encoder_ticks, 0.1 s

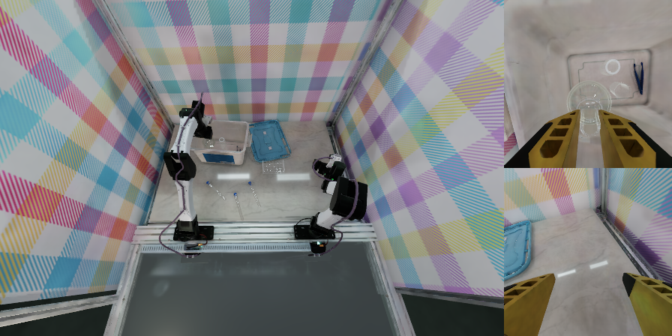R joints -22 88 23 39 -11 3, 366 -419 86, 88 -15 -45, -23 -96 -13, 93. L joints -5 131 137 -78 1 6, 504 265 174, 29 -4 -96, -18 -98 -2, 22. Camera -173 -3 963, 51 1 -86, -1 -100 -2
1798,3046,2310,2487,1921,2084,93,1994,3544,3603,1162,2058,2112,22

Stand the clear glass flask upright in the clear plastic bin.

1798,3046,2310,2487,1921,2084,93,2005,3530,3471,1269,2074,2126,17
